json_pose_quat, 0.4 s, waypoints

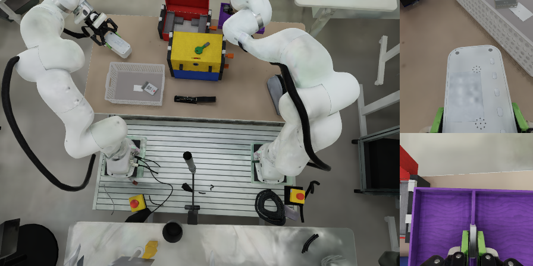R 614 -166 227, 45 -3 -89, -8 -100 0, 8. L 540 454 72, -40 -58 -71, -84 54 3, 70. Camera -173 -29 1164, 22 1 -98, 4 -100 0
{"right": {"position": [0.614, -0.166, 0.227], "rotation": [0.008, 0.972, -0.040, 0.232], "gripper": 0.008}, "left": {"position": [0.540, 0.454, 0.072], "rotation": [0.340, 0.448, -0.809, 0.172], "gripper": 0.070}}

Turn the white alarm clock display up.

{"right": {"gripper": 0.000}, "left": {"position": [0.540, 0.459, 0.079], "rotation": [0.230, 0.508, -0.825, 0.098], "gripper": 0.029}}
